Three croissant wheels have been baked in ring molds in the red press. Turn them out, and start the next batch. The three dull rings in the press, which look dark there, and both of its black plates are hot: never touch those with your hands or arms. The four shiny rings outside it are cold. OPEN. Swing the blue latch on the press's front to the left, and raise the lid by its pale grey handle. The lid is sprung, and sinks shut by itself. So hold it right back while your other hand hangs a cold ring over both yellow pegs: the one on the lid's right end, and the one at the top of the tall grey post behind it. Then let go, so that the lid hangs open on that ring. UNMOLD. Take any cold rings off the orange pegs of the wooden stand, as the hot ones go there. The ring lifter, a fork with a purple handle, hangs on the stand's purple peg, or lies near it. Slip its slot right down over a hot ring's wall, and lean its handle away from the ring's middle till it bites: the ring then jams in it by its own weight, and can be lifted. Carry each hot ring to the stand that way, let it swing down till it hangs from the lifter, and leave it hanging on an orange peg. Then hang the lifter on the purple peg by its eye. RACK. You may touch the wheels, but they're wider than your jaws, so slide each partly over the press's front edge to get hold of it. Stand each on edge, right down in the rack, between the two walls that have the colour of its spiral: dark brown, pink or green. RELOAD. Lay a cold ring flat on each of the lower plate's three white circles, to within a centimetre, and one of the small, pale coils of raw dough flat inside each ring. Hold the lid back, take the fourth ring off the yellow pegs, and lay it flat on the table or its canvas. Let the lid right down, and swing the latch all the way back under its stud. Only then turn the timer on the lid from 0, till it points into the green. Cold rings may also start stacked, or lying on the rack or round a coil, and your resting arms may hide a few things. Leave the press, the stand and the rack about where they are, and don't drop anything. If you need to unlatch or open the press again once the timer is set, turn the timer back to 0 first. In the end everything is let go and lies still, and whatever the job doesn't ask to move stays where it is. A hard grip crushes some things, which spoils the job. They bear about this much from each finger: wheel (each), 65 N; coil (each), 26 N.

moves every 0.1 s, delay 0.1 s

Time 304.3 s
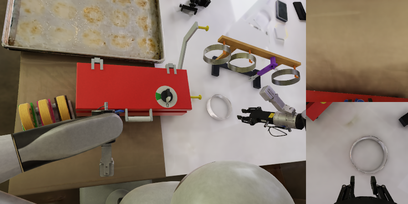C565 R656684315466588532567499574034e680628215 L515698302513595527402515492034e438615250

L500506502e508489504
L499502502
hold
hold
hold
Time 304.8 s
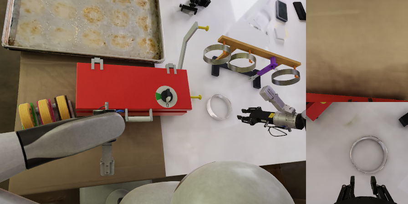C565 R656684315466588532567499574034e680628215 L515699302512596527401515492033e440613251

L500500501500500501494
L500500501500500501494
L500500501500499500487
L500500500500499500487
L500500500500500500487
L500500500500500500489
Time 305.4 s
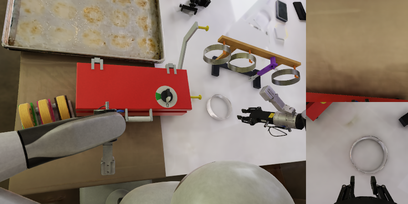C565 R656684315466588532567499574034e680628215 L515699302511596527401514491017e440613251

L500500499500500500491
L500500499500500500494
L500500500500500500494
L504502500500500493504
L507504500501500486500
